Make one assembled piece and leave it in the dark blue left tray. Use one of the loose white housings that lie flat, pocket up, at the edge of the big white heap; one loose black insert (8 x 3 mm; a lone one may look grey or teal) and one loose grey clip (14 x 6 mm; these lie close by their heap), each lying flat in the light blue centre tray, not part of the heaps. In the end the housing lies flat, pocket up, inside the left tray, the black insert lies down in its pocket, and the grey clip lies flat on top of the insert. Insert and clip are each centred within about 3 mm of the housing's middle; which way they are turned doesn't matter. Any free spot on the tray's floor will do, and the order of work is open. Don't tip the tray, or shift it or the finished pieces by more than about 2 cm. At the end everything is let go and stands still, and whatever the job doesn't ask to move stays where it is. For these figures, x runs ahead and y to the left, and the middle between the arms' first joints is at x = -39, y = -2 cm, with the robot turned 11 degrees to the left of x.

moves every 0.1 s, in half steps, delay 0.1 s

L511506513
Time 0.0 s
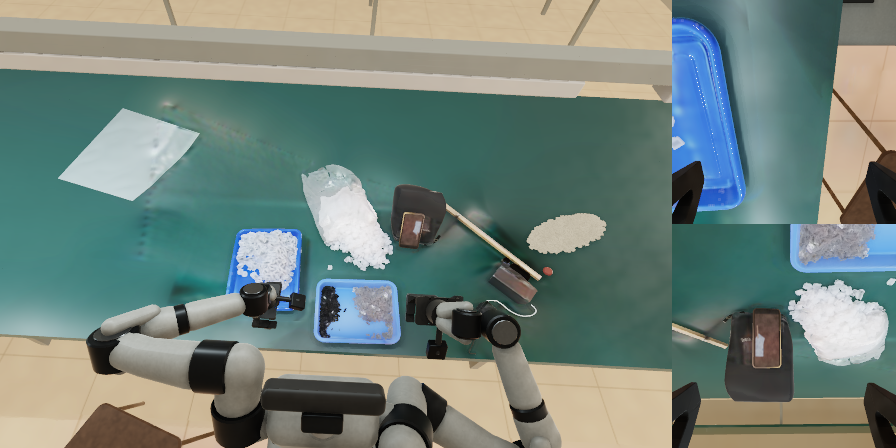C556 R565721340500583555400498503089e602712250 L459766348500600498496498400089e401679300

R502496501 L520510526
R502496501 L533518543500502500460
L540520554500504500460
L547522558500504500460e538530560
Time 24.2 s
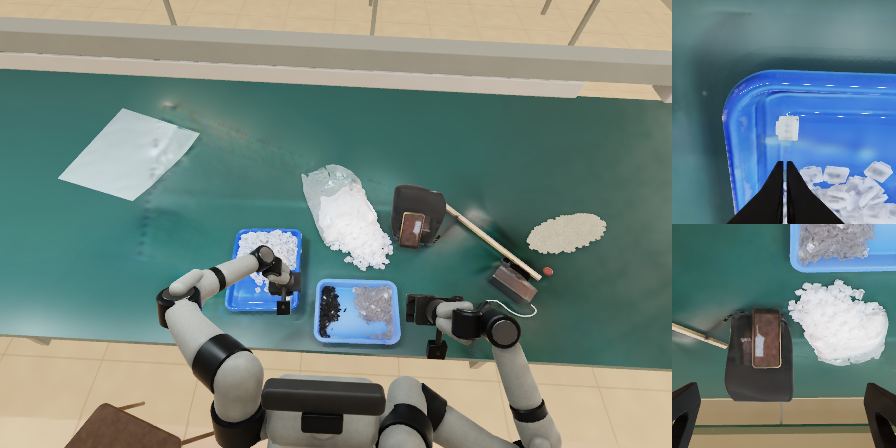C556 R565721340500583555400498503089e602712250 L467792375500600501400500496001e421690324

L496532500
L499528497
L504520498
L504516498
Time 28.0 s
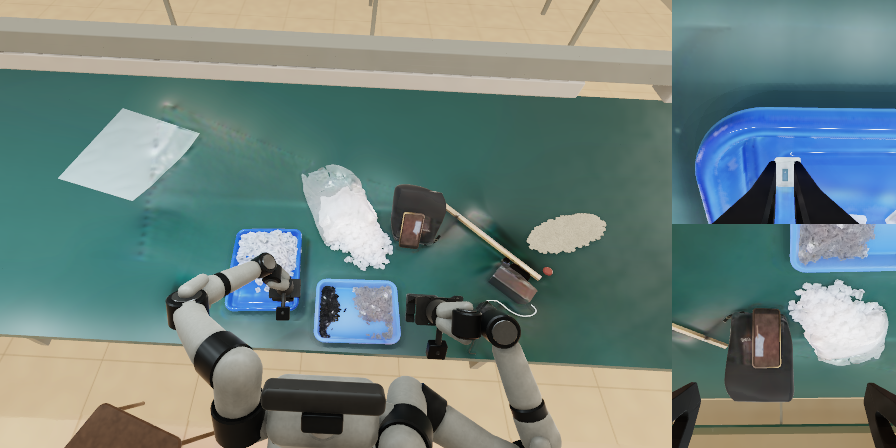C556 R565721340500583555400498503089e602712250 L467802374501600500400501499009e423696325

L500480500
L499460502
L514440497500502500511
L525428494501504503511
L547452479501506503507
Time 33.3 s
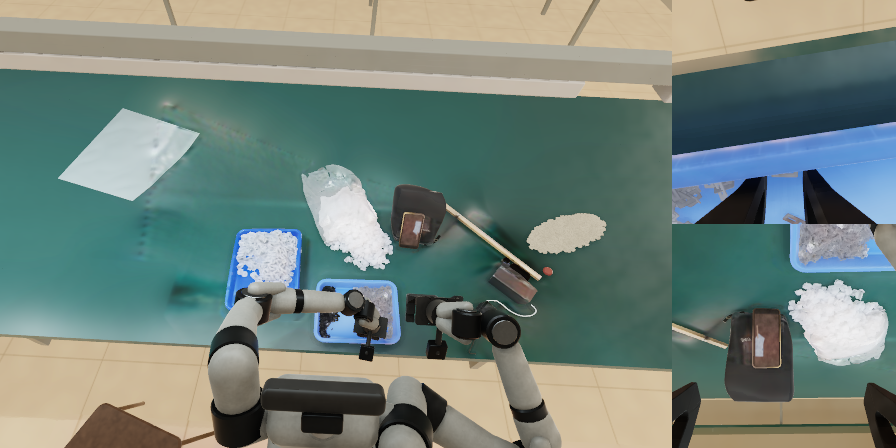C556 R565721340500583555400498503089e602712250 L535803344500600500402500520019e456711333

L500506500
L500506500500500500495
L500506500498500499495
L500506500500500500495
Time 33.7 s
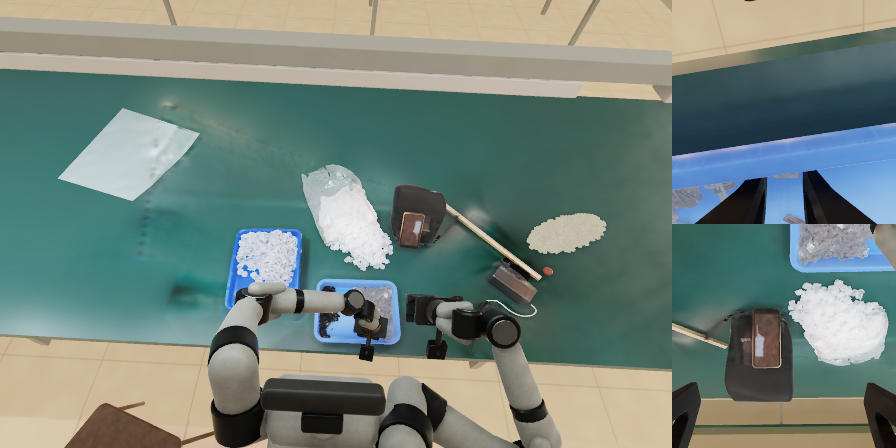C556 R565721340500583555400498503089e602712250 L536803344501600500402500520017e456711333

L498500499500500500495
L496500500500500500495
L496500500500500500495
L497500498500500500495
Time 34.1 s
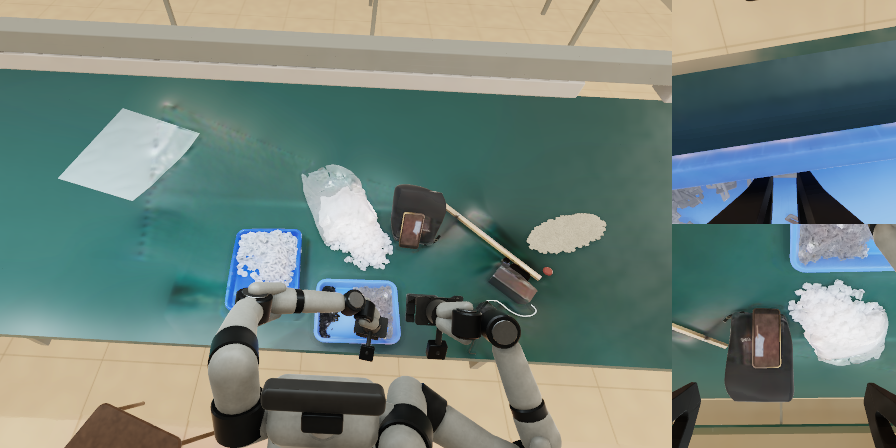C556 R565721340500583555400498503089e602712250 L536803344501600500402501520012e456711333

L497500498500500500495
L496502500499500502495
L496490500499500502509
L497476501
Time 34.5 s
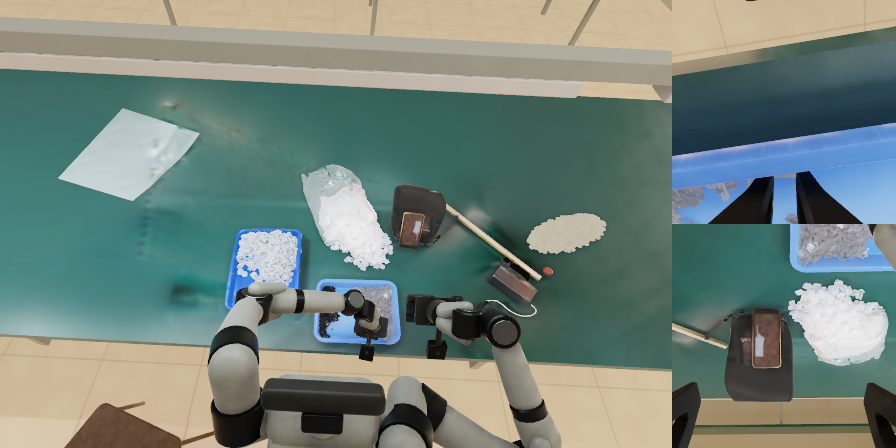C556 R565721340500583555400498503089e602712250 L536803344501600500402501520012e456710333

L498452499
L499434502
L499432506
L498438511
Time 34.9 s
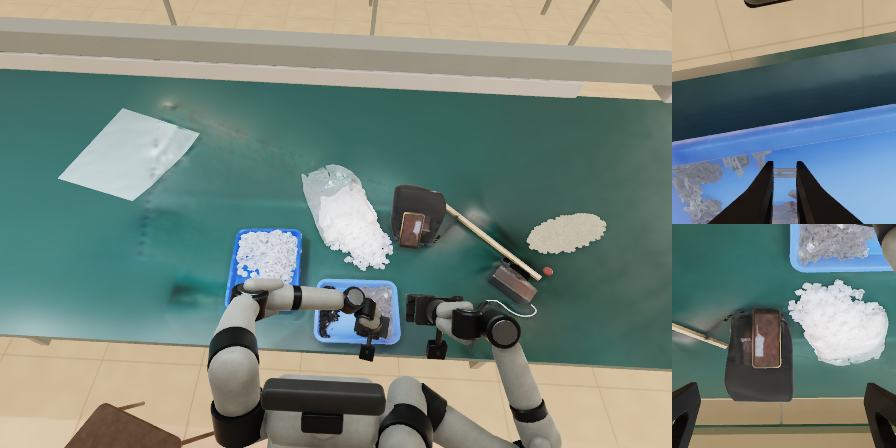C556 R565721340500583555400498503089e602712250 L536793342501600499402501522012e454706334

L496466507
L499484506
L497494505
L498496503
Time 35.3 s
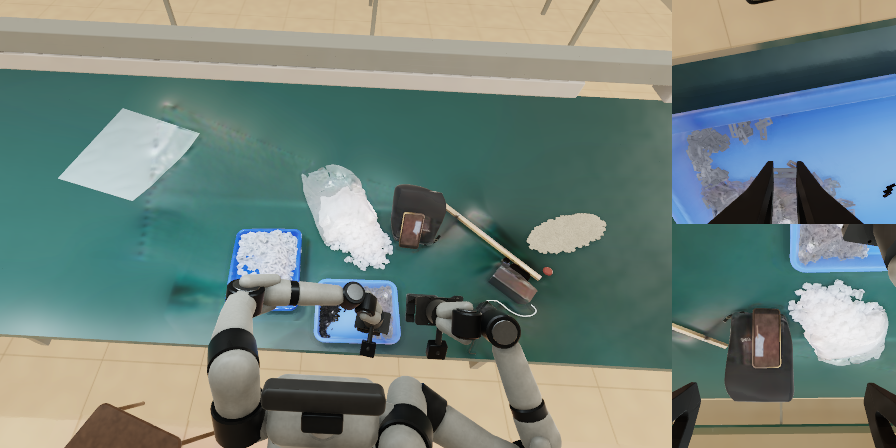C556 R565721340500583555400498503089e602712250 L535790343501600500402501521012e452703335

L498496503
L499496502
L501496503
L501496503
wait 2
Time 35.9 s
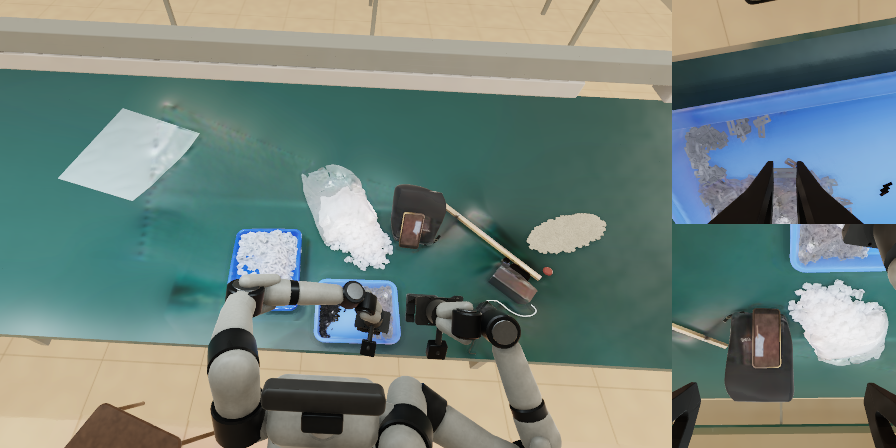C556 R565721340500583555400498503089e602712250 L535789343501600500402501521012e452703335

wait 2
L484500507
L468500514500496500500
L445502525500494500500
L434502528499494497500
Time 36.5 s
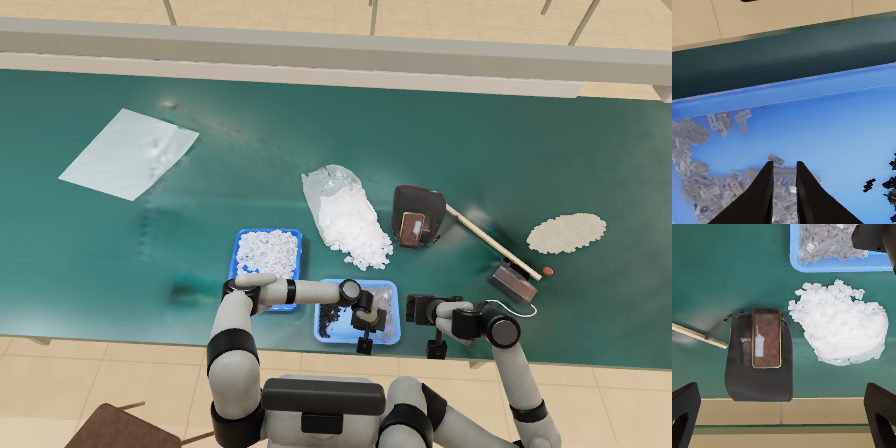C556 R565721340500583555400498503089e602712250 L529789346499600500402499518012e448702334

L458500519
L455500520499496497500
L453500521499498497500
L433502530500496500500
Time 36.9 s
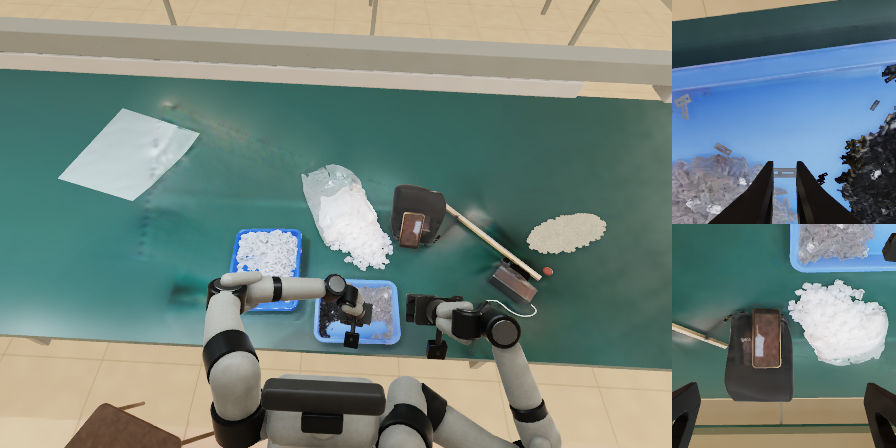C556 R565721340500583555400498503089e602712250 L519789350500600500401500515012e441698333

L429502532500494500500
L431500533
L434500533501496498500
L432502532501494498500
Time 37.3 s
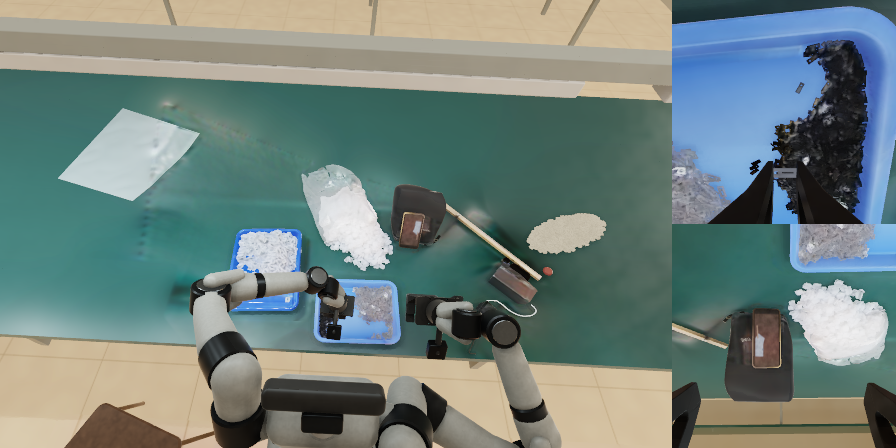C556 R565721340500583555400498503089e602712250 L506789356500600499401500511012e433695330

L431504533
L427504536500496500500
L426504537502494501500
L427502536
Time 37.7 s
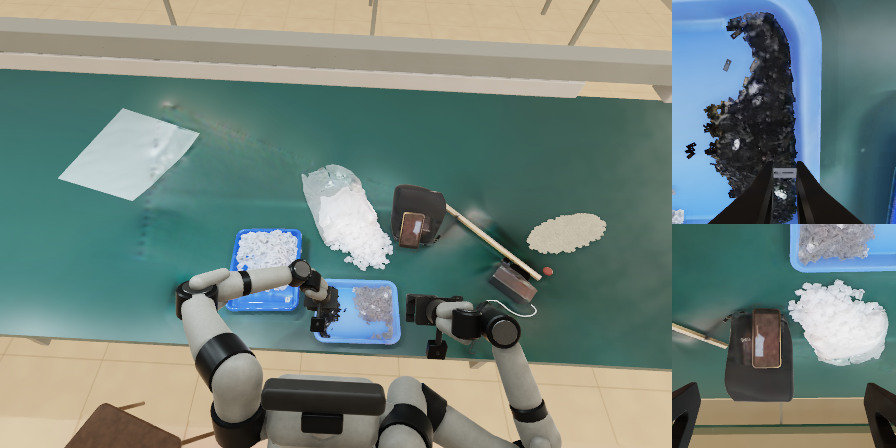C556 R565721340500583555400498503089e602712250 L493789362501600499400501507012e428692328

L428504534500496500500
L426504535500494500500
L426504535502494501500
L434504528502496501500
